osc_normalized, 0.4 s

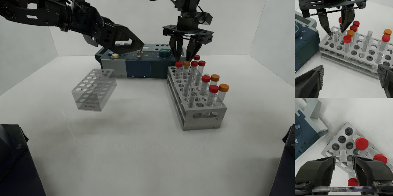R 360 -102 114, 0 0 -100, -71 -71 0, 31. L 244 51 211, 44 -79 -42, -87 -49 0, 67. Camera -117 8 313, 80 2 -60, 1 -100 -2

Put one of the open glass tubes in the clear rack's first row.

[0.001, 0.008, -0.021, 0.002, 0.011, 0.001, 0.86, 0.000, 0.000, 0.000, 0.000, 0.000, 0.000, -1.00]
